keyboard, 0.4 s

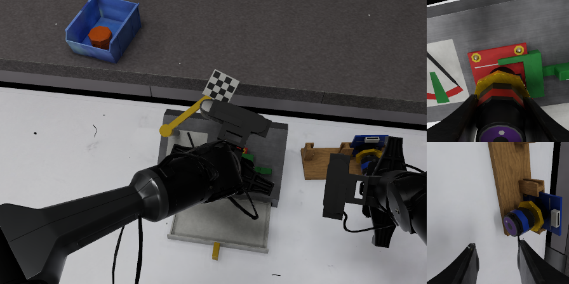R 256 645 372, 9 82 57, 13 -58 81, 31. L 19 642 408, 8 82 57, 93 14 -35, 34. Camera 758, 0 81 58, 100 0 0

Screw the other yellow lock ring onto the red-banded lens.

R> x1 L> d1 f2 w1 k1 q11 l8 x34
